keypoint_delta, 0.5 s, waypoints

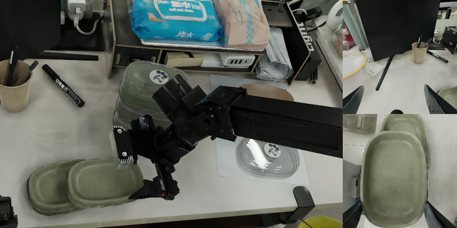R 75 710 420, -52 84 -13, -26 -1 97, 81. L -195 629 319, -29 13 95, 96 4 29, 88. Camera 772, 17 76 62, 98 -21 0

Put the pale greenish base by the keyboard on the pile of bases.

R453501507507501501501502485 L500500500
